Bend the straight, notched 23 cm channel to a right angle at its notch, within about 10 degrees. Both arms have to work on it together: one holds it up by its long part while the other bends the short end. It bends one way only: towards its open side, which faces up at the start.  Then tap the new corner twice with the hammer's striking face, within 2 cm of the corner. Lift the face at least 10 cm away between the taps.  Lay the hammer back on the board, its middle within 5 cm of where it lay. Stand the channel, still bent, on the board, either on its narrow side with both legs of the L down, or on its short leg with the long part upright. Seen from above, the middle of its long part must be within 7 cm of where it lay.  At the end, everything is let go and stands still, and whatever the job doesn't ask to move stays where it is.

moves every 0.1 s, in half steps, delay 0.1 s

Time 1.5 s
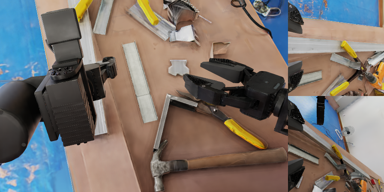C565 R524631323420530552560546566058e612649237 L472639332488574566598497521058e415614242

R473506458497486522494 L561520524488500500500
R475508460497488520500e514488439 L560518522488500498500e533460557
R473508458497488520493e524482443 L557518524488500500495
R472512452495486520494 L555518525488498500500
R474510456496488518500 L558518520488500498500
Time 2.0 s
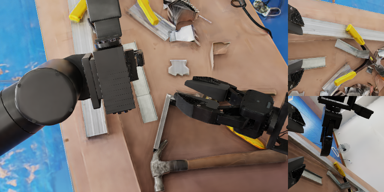C565 R518632313410515542542556571050e612648223 L486644338489581558598499521052e422605256

R485506476496494512500 L531510512494500499500
R488506482497494510494e522484485 L525508511494500499500e515464522
R488504482499494510495e528482488 L527510512494498499500e517454526
R487510478497494508500 L524504513496500501500
R488506482497496508500 L521508509496500501500
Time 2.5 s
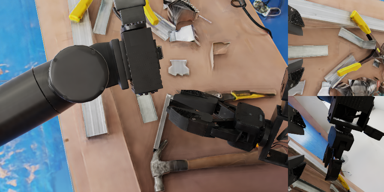C565 R514633306406506535531561573043e615646216 L495646341490585552598498522050e429599263

R491504489497496506500 L517506508496500499500
R495504491499498506500e516490498 L515506506e508462513
R495502493499498504500e520488499 L509504505498500500500e504452513
R495506491 L503500504
R497502494499498504500 L507502505498500502500
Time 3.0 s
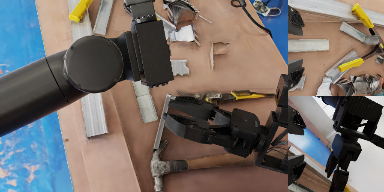C565 R512633303405502532526563573043e616644214 L499648343490586550598499522050e432593266

R497502494 L510504503e511470510
R497504494497498504500 L510502503498500500500e509462509
R497502496 L501498504
Re510496503
Re510496503
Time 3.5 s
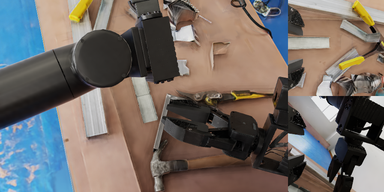C565 R511634302405500531523564573043e617644214 L501648344490587549598499522050e434588268

hold
hold
hold
L497508506
L492516511500498500500
L485528520
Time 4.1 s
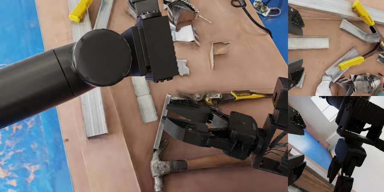C565 R511634302405500531523564573043e617643214 L501649345490587549598499522050e434587268

L482538526498496500500e509492505
L480542528e511492506
L478538529
L482540528
L485544524500498502500
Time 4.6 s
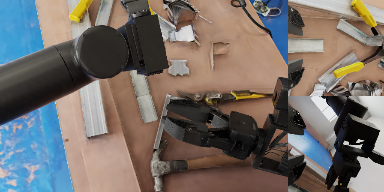C565 R511634302405500531523564573043e618643214 L497658352490587548597498524050e436588269

L491544521
L493546519
L494536515
L495528509
L497514504500500500460
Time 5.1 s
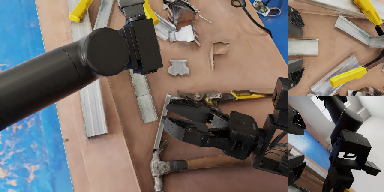C565 R511634302405500531523564573043e618643214 L494667357489587548597499525050e440591270

L500506498500500500460
L500502498500500500460
L500502500500500500465
L498502500500500500465
L498502500500500500465
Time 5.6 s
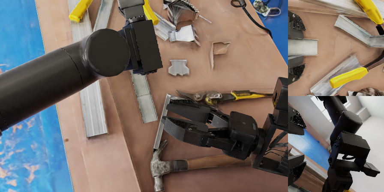C565 R511634302405500531523564573043e618643214 L495668357489587548597499525035e440591270

L498488500502500502490
L498472500504500503490
L502434500512502502490
L500406502518502502490
L501394494524508501490e455482478
L502394488530514500490e443486470
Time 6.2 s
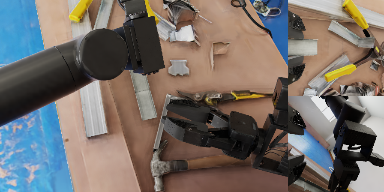C565 R511634302405500531523564573043e618643214 L494655357487582556597499523036e435588268

L501412478531518498490
L501422474531520498490
L499428474531520498490
L499428474530520500490
L500428472530520500490
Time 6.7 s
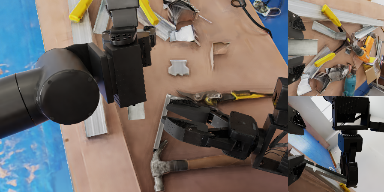C565 R511634302405500531523564573043e618643214 L494635351499564577600494506036e421586259

L500428472531522498490
L500428472531522498490
L497428473531520498490e457512446
L500428472531520498490e459514444
L498434471528520500490
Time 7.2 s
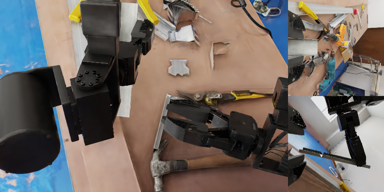C565 R511634302405500531523564573043e618643214 L495616344516540590599494485036e409585246

L498434471528520500490
L495434473528518500490
L496452481520512499490
L498470488512508500490
L501486494506504499490
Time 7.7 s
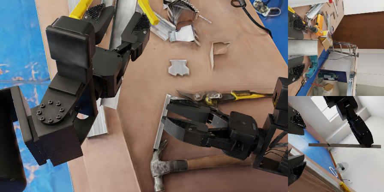C565 R511634302405500531523564573043e618643214 L495602338531520593595499469036e402586234

L498492498e499510496
hold
hold
hold
hold
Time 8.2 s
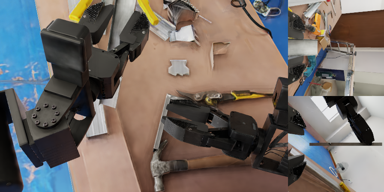C565 R511634302405500531523564573043e617644214 L494601337532518593595499468036e401587232

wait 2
R485500504
R468500510
R448498515500500502495
R433498519500500502495
R437498516
R437496516500500502495e474520547
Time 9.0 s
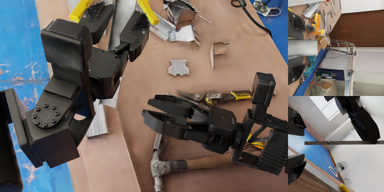C565 R500634306405500532524565572039e611649221 L494601337532518593595499468036e401587232

R431500519e471520551
R440498514
R441496516500498502492
R435496522500500502493
R456496512502500500495e489504541
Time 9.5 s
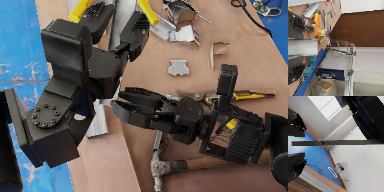C565 R485635311405499532524566572032e603653231 L494601337532518593595499468036e401587232

R473496506502498500495e507498537
R475500507
R481498504500500500471
R494498503500500500473
R498498502500500500482
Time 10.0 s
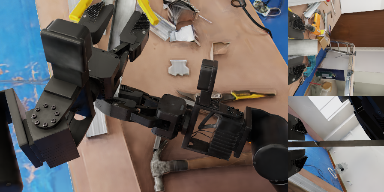C565 R479634312405499532524565572015e600654237 L494601337532518593595499468036e401587232

R500498502500500500490
R500498502500500500490
R500498502500500500490
R501500504496500503490
R503504508489500505490
R504506515483500506490e512496516
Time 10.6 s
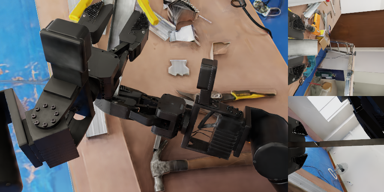C565 R479634312405498531522567571011e599654238 L494601337532518593595499468036e401587232

R508510519479502507490e515494520
R508510527475502507490
R510510530471500508490
R513508536470500510490
R515506540468502510490
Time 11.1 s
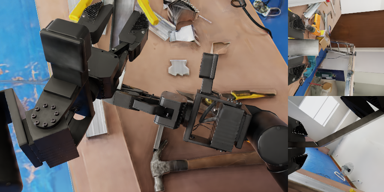C565 R480635316405498530515583553011e600654241 L494601337531518593595499468036e401587232

R515502542466502510490e506494529
R515498542466502510490e512492534
R515496540471502508490
R513494536475502507490
R510496530483502506490
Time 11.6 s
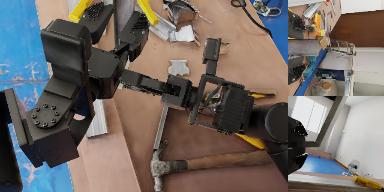C565 R483634324405498531506596527011e600653247 L494601337532518593595499468036e401587232

R509496523487502504490
R508496519487500504490e513492520
R508498519487500504490e515490520
R506498517490502503490
R504500513494502501490
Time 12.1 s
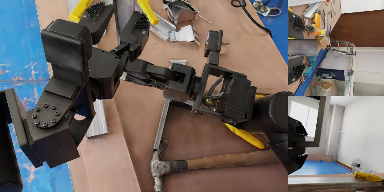C565 R484632328405497530502599515011e600652251 L494601337532518593595499468036e401587232

R504500515494502501490
R506500517494502501490
R506500517494502501490
R506500515494502501490
R506502513e511494508
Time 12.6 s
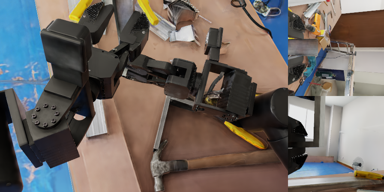C565 R484632330405497530500600510011e600652252 L494601337532518593595499468036e401587232

R505502511e511494506
R503504508
R503504506
R503504506
R503504506
R503502506
R503502504
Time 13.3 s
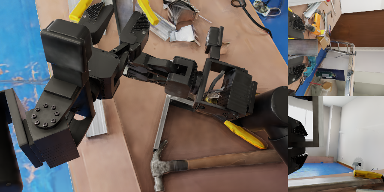C565 R485631331405497530500600509011e601651253 L494601337532518593595499468035e401587232

R502502502
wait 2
R500502500500500500520
R500502500500500500520
R500502498500500500517
R497494494500498500508
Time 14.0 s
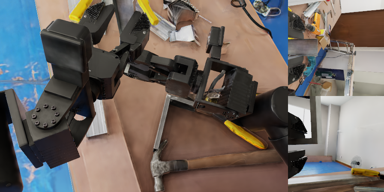C565 R485633332405498532501600508025e601651253 L495601337532518593595499468035e401587232

R497494494
R497492496
R499496496
R498496498
R515498492
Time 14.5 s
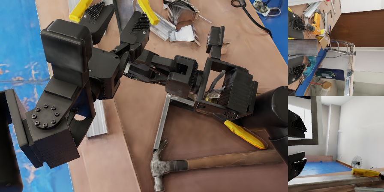C565 R485632332405498531501600508030e602651253 L495601337532518593595499468035e401587232

R534500486
R555506481502500498510
R566504476504498497510
R568504477504496497508
R552506475513490490500
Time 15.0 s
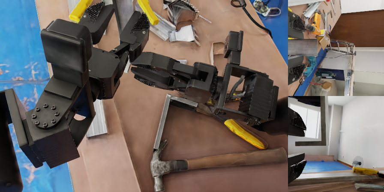C565 R496632327404498529502599510037e611648249 L494601337532518593595499468035e401587232

R536512472520484483500
R528510473525480479500
R525508475525480479500
R527508477525480481500
R525508477525480481500
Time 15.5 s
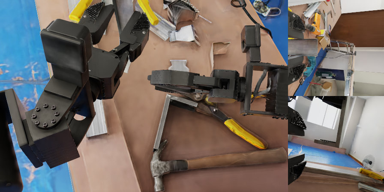C565 R505634319401509514513594530039e622640253 L494601337532518593595499468035e401587232

R527508477525482479500
R525506475525480479500
R524506473527480481500
R524506475527480481500
R524506473525480481500
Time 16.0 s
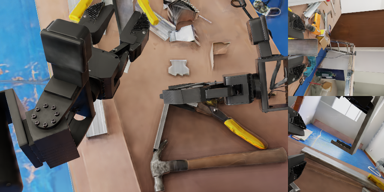C565 R511637312403525500521582554039e628632260 L494601337532518593595499468035e401587232

R525504475525480479500
R524506475525478479500
R524504475527478481500e511472522
R524506473527480481500
R524506471525480481500
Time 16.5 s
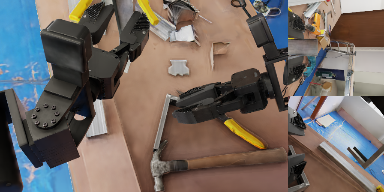C565 R517640305411544490522563574039e632624266 L494601337532518593595499468035e401587232

R524506471525478481500
R524506473527478481500e526442518
R522506473527480481500e530432516
R524508471525480479500
R522508469525478479496
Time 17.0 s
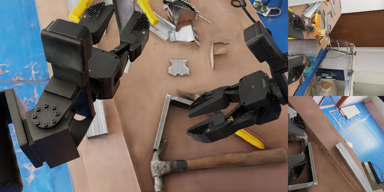C565 R524642297422561486516541590039e637612270 L494601337532518593595499468035e401587232

R524508471527478479500
R524506471525478481500e516440514
R524508473525478481500e516436514
R522508475525480481500
R518506474520482485500
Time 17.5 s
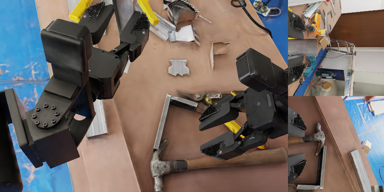C565 R531644290437577488504518598036e640601274 L494601337532518593595499468035e401587232

R512502483516486488500e501470510
R505502493509492495500e508466503
R507502495509494495500
R508504489509494493500
R505502491507494495500
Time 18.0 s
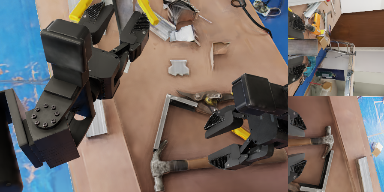C565 R534645287445583491496507600036e639595277 L494601337532518593595499468035e401587232

R505500493507494495500e501476504
R505500495507494495500e503472504
R507502495507494495500
R505502495507494495500
R503500496504496499500
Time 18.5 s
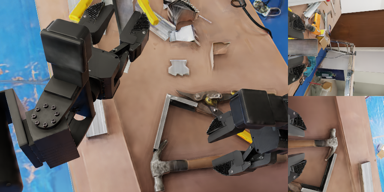C565 R535646285450586493491502600036e639592278 L494601337532518593595499468035e401587232

Re504492497
hold
hold
hold
hold
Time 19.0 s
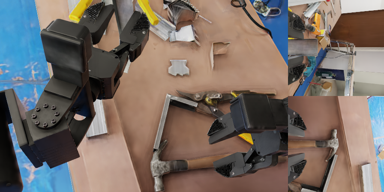C565 R536646285450587494489501599036e638593279 L494601337532518593595499468035e401587232

R492512499
R486526496
R475548489
R470562486498502498500
R476552485e480522517
R479546489e486510512
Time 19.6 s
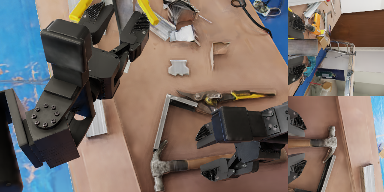C565 R530655283450587495490500600036e634600282 L494601337532518593595499468035e401587232

R476548499
R473550490
R477548491
R485536494
R489524494e495500505
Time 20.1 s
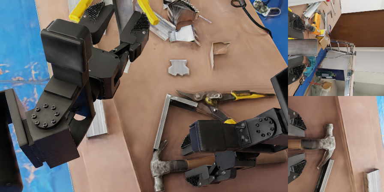C565 R524666283450587495490500600036e629606285 L494601337532518593595499468035e401587232

R496512499500500500464e499490504
R500504502500500500464
R502502500500500500473
R500502498500500500477
R500502498500500500477
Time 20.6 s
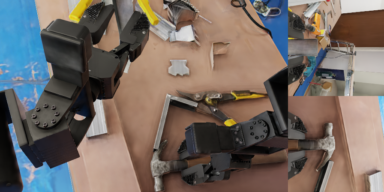C565 R523668283450587495490500600024e629605285 L494601337532518593595499468035e401587232

R500502498500500500477
R508494489
R517484480
R512458485
R502436500
R496426514e497452520
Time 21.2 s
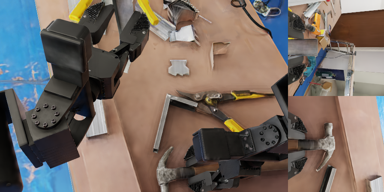C565 R526664278451587493490503599024e630602285 L494601337532518593595499468035e401587232

R498424516e498446518
R498432544501506504490
R497438570497510506490
R496460588495514507490
R495480584495514507490
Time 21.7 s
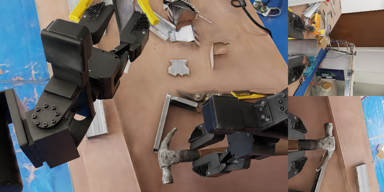C565 R526648286449586493493504600024e631594287 L494601337532518593595499468035e401587232

R496492576493512507490
R493492572493510507490e504490499
R494492576493512507490e500488502
R496492576493512505490
R496494576493512505490
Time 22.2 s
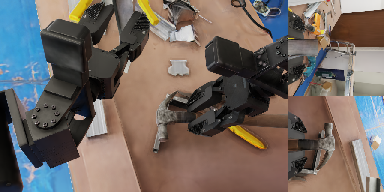C565 R526647305444583492502511599024e632593286 L494601337532518593595499468035e401587232

R492492576493512507490
R492492576493512507490
R494490576495510507490
R494490576495510507490
R494490576493512507490
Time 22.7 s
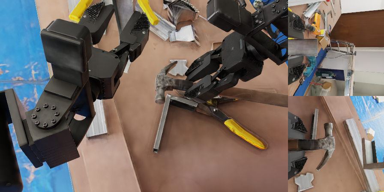C565 R525647323440580492511518598024e628594289 L494601337532518593595499468035e401587232

R492490576493512507490
R494490578493510507490
R494490576495510507490
R492488578495512507490
R488486575493512507490
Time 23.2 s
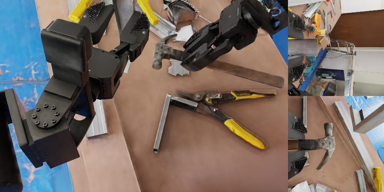C565 R524647341436576493519525595024e622595294 L494601337532518593595499468035e401587232

R487484569493510507490
R492486547497508506490
R480484526497508506490
R468480514497506506490
R464476509497504506490
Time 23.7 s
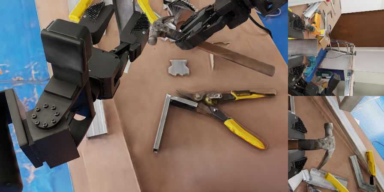C565 R521646352433574494525531592024e616596298 L494601337532518593595499468035e401587232

R472478512497506506490
R478480511497504506490
R483482508
R485484506499502504490
R485484506
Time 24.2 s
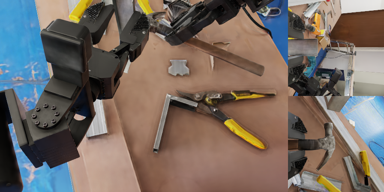C565 R516643353431572494527534590024e611596301 L494601337532518593595499468035e401587232

R487486506500504502490
R487486504
R487484504499502504490e497486504
R489484505e499484504
R497488510
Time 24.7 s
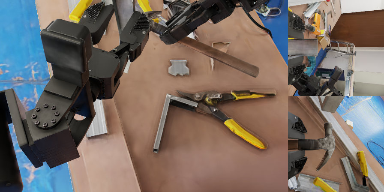C565 R513642353430571494529536589024e610596302 L494601337532518593595499468035e401587232

R497490506
R497490504
R496488503
R496488503
R498490502
R498494502
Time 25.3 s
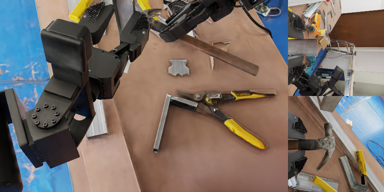C565 R513642354430571495529535589024e610595302 L494601337532518593595499468035e401587232

hold
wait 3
R495496479498502498490
R492494457499504496490
R486496442
R486502442499502496490
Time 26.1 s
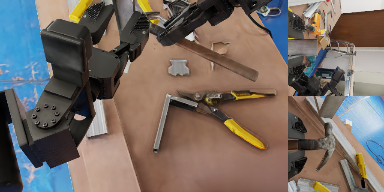C565 R511640349430571496531536588024e610595301 L494601337532518593595499468035e401587232

R502502484494512501490
R515498524489520507490e519492492
R523486554486528514490e526488489
R528478562485530518490
R519466553487528524490
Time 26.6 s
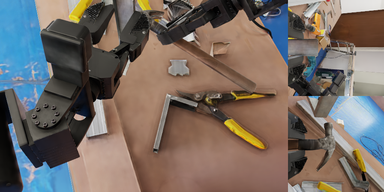C565 R513637351425566501541545579024e614596299 L494601337532518593595499468035e401587232

R514456548486526528490
R509448541488522531490
R507446539490522531490
R502448533492518529490
R501452526494514527490
